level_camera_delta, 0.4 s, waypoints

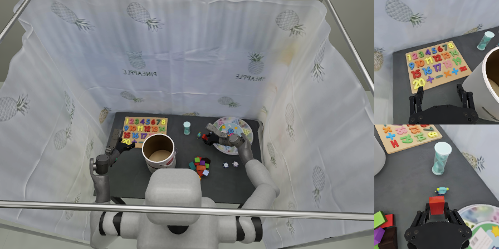R 119 1286 699, -62 65 44, 49 -13 86, 29. L -339 1155 605, 23 58 78, 96 1 -29, 72. Camera 1366, 0 85 53, 100 0 0

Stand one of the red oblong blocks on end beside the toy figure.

R493513517504511519485
